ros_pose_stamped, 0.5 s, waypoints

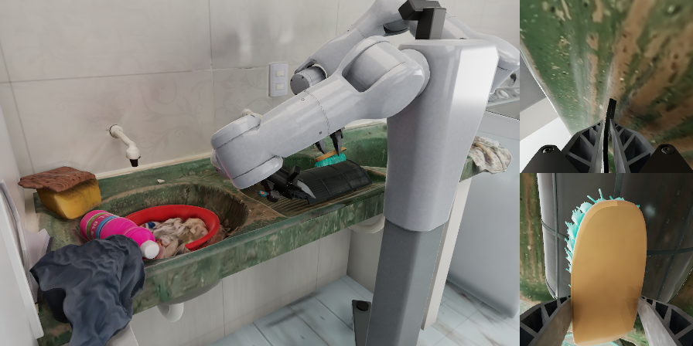R 342 -51 81, -23 -27 -94, 95 16 -27, 47. L 225 137 23, -49 -74 -46, 60 10 -79, 6. Camera -433 753 454, 77 -51 -38, -55 -83 0
right_pose: {position: {x: 0.3425, y: -0.0506, z: 0.0806}, orientation: {x: -0.623, y: -0.761, z: 0.179, w: 0.002}}
right_gripper: {position: 0.0472}
left_pose: {position: {x: 0.2251, y: 0.1373, z: 0.0234}, orientation: {x: -0.429, y: -0.740, z: 0.517, w: 0.031}}
left_gripper: {position: 0.0061}

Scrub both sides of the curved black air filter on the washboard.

right_pose: {position: {x: 0.3392, y: -0.0277, z: 0.0797}, orientation: {x: -0.629, y: -0.758, z: 0.168, w: 0.021}}
right_gripper: {position: 0.0124}
left_pose: {position: {x: 0.2239, y: 0.1376, z: 0.0215}, orientation: {x: -0.428, y: -0.741, z: 0.516, w: 0.032}}
left_gripper: {position: 0.0000}
